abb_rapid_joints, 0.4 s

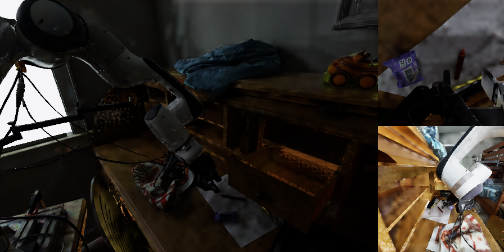R joints 46 43 -26 -108 134 192 -69, 609 80 67, 52 -19 -83, 56 81 16, 40. Camera 369 -393 521, 28 88 -39, 94 -33 -7
MoveAbsJ [46.0,42.9,-26.1,-108.0,134.4,192.2,-68.9], vmax, fine, tool0;
g_MoveTo 40.3;

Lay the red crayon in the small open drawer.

MoveAbsJ [42.2,50.6,-23.8,-101.2,128.2,192.1,-63.8], vmax, fine, tool0;
g_MoveTo 39.6;
